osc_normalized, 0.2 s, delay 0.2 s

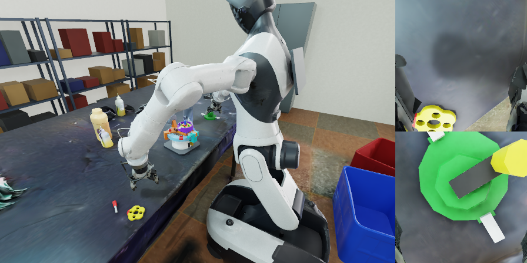R 410 -347 48, 43 -25 -87, -51 -86 0, 120. L 284 524 40, 10 -19 -98, -72 -69 6, 93. Camera -279 985 684, 46 -75 -47, -85 -53 0

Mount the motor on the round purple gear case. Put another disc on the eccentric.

[0.000, 0.000, 0.000, 0.000, 0.000, 0.000, -1.00, -0.053, 0.165, 0.044, 0.070, 0.041, 0.012, -0.55]
